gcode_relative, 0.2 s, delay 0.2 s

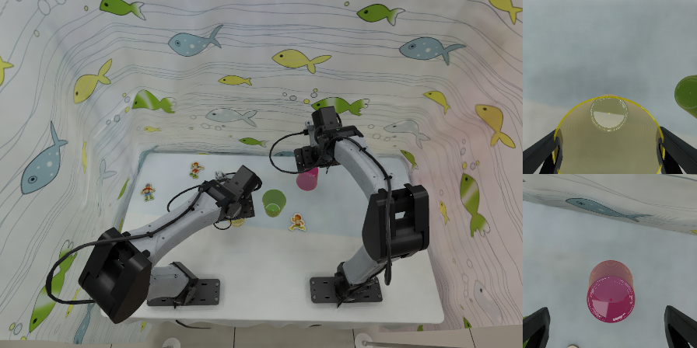R 367 -155 137, 34 8 -94, 19 -98 -2, 89. L 221 92 97, 32 -1 -95, 14 -99 6, 76. Camera -108 27 891, 50 -2 -87, -2 -100 2

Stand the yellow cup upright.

T1 G91 G1 X0.0 Y0.0 Z0.0 A0.0 B0.0 C0.0 S89.5
T2 G91 G1 X0.0 Y0.0 Z0.0 A0.2 B0.1 C-0.2 S70.8
